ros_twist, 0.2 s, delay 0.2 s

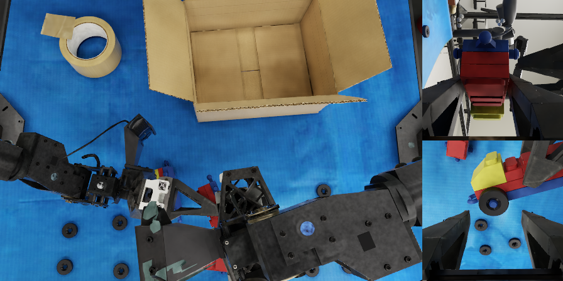R -158 -39 200, -1 3 -100, 99 15 0, 42. L -125 4 154, -16 -99 -2, 0 -2 100, 31. Camera -135 11 681, 21 -2 -98, 1 -100 2

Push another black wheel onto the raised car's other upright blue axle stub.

right_twist: {linear: {x: -0.013, y: -0.206, z: -0.183}, angular: {x: -0.09, y: -0.03, z: 1.00}}
right_gripper: {position: 0.043}
left_twist: {linear: {x: 0.000, y: 0.000, z: 0.003}, angular: {x: 0.00, y: 0.00, z: 0.00}}
left_gripper: {position: 0.020}
